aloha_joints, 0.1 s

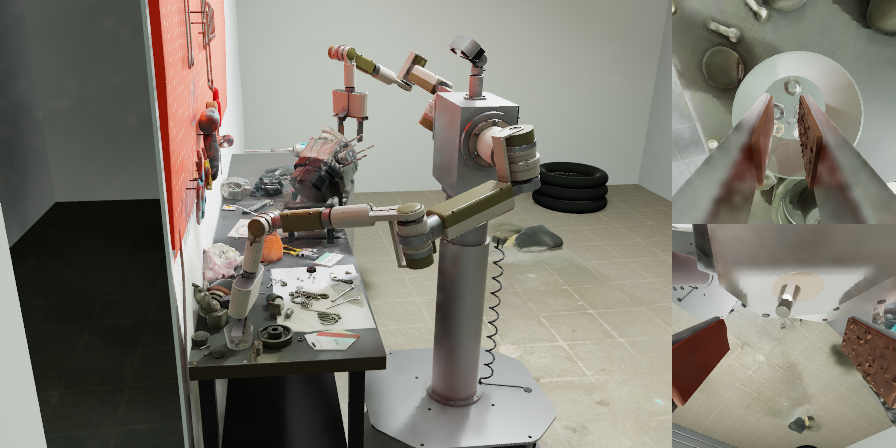R joints 28 12 -111 106 115 -5, 308 -480 360, -2 -2 -100, 66 -75 0, 84. L joints 13 65 -52 -81 66 -14, 707 367 39, 21 -5 -98, -25 -97 0, 17. Camera 609 1837 867, -10 -93 -34, -99 11 0
[0.230, 1.140, -0.904, -1.411, 1.151, -0.248, 0.20, 0.493, 0.210, -1.930, 1.852, 2.002, -0.095, 1.00]

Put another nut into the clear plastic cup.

[0.211, 1.127, -0.926, -1.422, 1.175, -0.255, 0.28, 0.493, 0.210, -1.930, 1.852, 2.002, -0.095, 1.00]
